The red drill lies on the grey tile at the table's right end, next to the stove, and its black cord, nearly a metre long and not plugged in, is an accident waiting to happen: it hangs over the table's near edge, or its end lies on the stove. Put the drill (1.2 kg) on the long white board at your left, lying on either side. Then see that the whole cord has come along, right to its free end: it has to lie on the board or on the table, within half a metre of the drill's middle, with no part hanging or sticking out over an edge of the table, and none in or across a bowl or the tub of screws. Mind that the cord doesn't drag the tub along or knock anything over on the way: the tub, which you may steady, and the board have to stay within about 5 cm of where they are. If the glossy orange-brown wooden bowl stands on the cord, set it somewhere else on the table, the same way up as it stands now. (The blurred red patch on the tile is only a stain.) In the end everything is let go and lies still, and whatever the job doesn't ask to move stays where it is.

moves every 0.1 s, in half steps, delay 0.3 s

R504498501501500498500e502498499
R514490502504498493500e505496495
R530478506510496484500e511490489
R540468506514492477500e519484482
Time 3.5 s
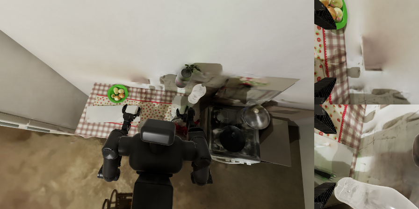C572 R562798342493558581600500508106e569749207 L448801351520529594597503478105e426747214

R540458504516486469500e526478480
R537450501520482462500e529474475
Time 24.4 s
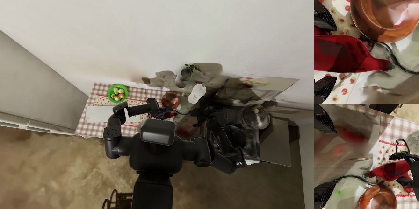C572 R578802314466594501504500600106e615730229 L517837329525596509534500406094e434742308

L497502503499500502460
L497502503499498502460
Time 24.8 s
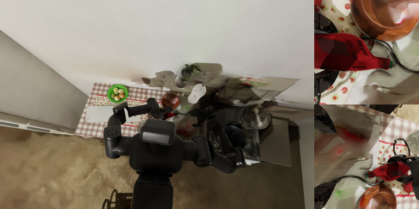C572 R578802314466594501504500600106e615730229 L517837328525596508533500406070e434742308

L493470502
L492446506
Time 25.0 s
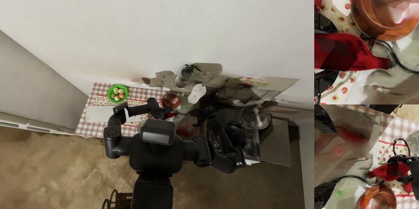C572 R578802314466594501504500600106e615730229 L517837328525597508534500406070e434742308

L497426510
L498428514
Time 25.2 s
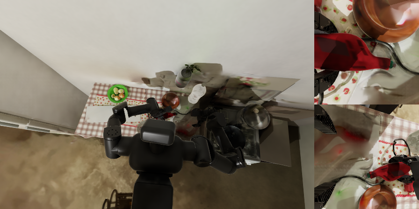C572 R578802314466594501504500600106e615730229 L515837328523597508534500406070e433742308

L498436516e479472524
L506458510e489476520
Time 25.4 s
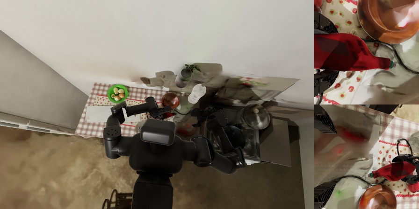C572 R578802314466594501504500600106e615730229 L512832328522597507534499406070e431741308

L510478511
L513490506
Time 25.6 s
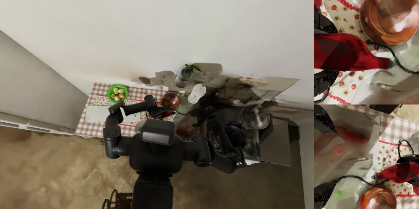C572 R578802314466594501504500600106e615730229 L511827328523597507535499406070e428739309

L514490504
L514488504
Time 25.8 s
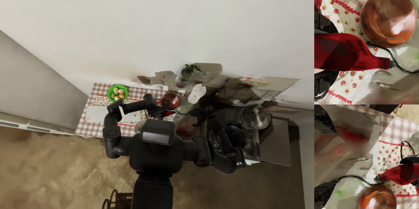C572 R578802314466594501504500600106e615730229 L510824329523597508535499406070e427737311

L512490503
L510494503
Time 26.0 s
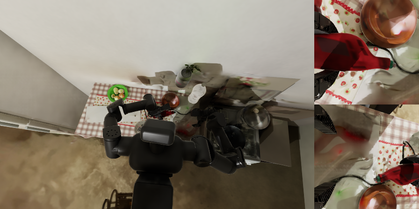C572 R578802314466594501504500600106e615730229 L510824329523597508535499406070e427737311

L505496503
L503498503
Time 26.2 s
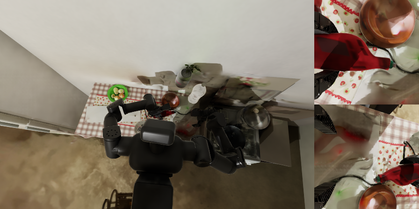C572 R578802314466594501504500600106e615730229 L511824329524597508534500406070e427737311

hold
hold
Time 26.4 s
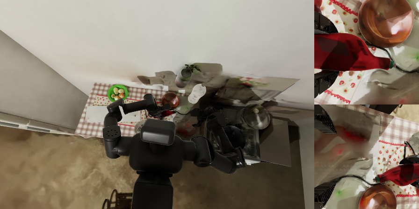C572 R578802314466594501504500600106e615730229 L511823329524597508534500406070e427737311

hold
hold
